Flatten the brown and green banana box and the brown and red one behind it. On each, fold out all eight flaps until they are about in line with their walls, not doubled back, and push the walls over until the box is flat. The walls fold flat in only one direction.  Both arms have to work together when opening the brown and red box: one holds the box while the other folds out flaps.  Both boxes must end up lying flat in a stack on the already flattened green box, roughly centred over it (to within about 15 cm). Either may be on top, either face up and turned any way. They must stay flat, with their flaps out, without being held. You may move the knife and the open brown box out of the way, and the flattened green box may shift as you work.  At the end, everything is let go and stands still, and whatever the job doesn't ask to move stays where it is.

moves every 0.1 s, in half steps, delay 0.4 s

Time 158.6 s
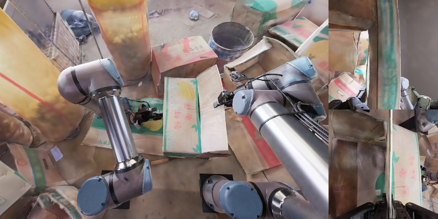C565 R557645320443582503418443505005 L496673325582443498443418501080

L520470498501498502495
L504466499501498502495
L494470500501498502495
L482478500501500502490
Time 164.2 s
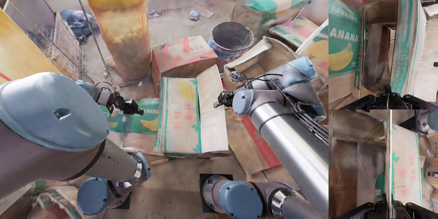C565 R557645320443582503418443505005 L469668319585550481552415508000

L516544494492498494500
L517544495492498494500
L517546495492498494500
L519546494493498492500
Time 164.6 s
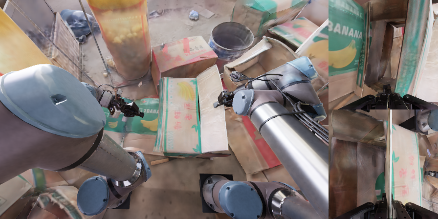C565 R557645320443582503418443505005 L470673318585549479552415511000

L516542494493498492500
L520538498499498496500
L525536502
L528536505506498500500
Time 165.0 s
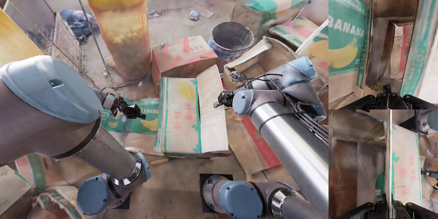C565 R557645320443582503418443505005 L472678318586546478549414514000

L532536506508498503500
L533536508510498505500
L533536508510498505500
L533536508510496505500
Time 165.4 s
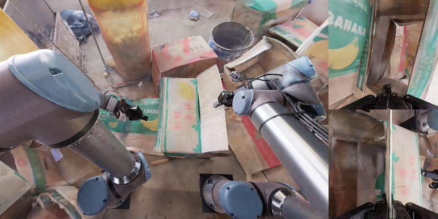C565 R557645320443582503418443505005 L474683317587544478548413515000

L531532508508496503500
L532530509508496503500
L535530509511498504500
L536528511511498504500
